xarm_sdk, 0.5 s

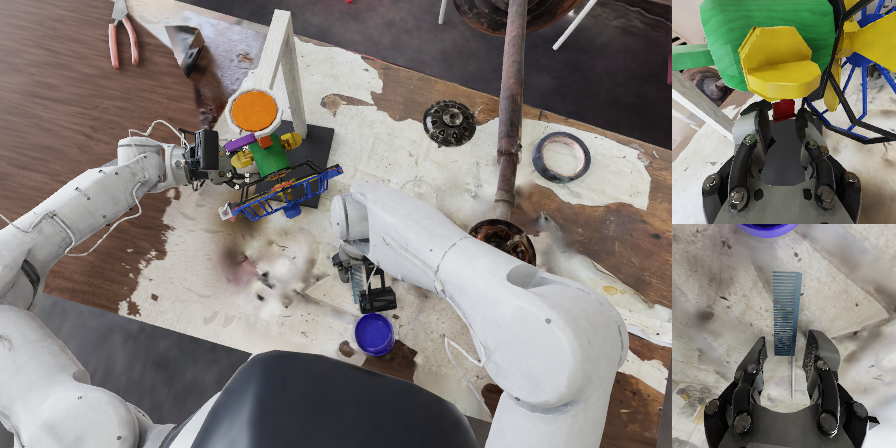R 339 -5 15, -23 -5 -97, -41 91 5, 44. L 479 218 140, 30 -95 -6, -91 -27 -32, 26. Camera 203 4 833, 27 7 -96, 26 -97 0
right.set_servo_cartesian([339.2, -4.6, 14.7, 177.0, -13.0, -154.8])
right.set_gripper_position(310)
left.set_servo_cartesian([478.9, 217.8, 140.0, -100.1, -71.2, -153.1])
left.set_gripper_position(182)

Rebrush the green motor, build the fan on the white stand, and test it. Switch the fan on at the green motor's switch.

right.set_servo_cartesian([339.5, -4.7, 14.7, 177.0, -13.0, -154.8])
right.set_gripper_position(312)
left.set_servo_cartesian([479.0, 214.8, 149.6, -96.1, -71.0, -157.3])
left.set_gripper_position(0)
